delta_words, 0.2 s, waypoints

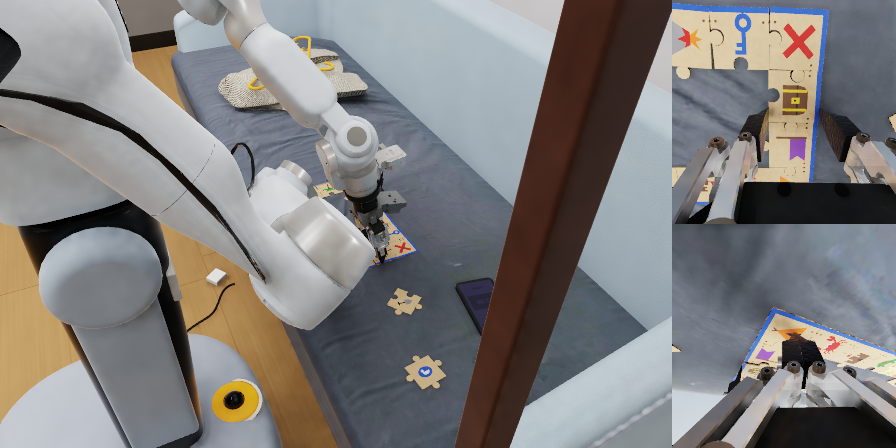R -15 812 830, 30 88 37, -78 0 63, 0. L 76 809 869, 18 98 8, 44 0 -90, 50. Camera 823, -1 64 77, 100 1 0

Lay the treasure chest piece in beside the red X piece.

R right 0 L right 0 tipaway 0 open 13
